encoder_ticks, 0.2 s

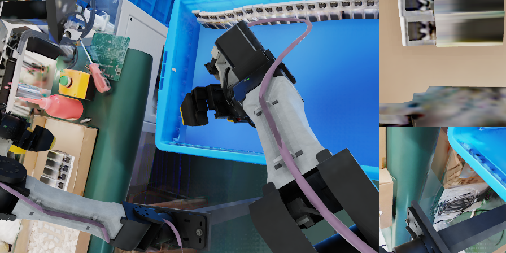R joints 34 104 61 -21 -54 31, 239 92 276, -24 81 -53, 15 -51 -84, 94. L joints 57 122 107 -82 -10 -111, 187 569 286, -21 1 -98, 22 97 -4, 80. Camera 147 -192 882, 11 48 -87, 6 -88 -47
2435,3231,2742,1807,1438,2400,94,2695,3431,3271,1116,1934,788,80

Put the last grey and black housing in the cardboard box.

2435,3231,2742,1807,1438,2400,94,2695,3432,3264,1126,1910,779,66
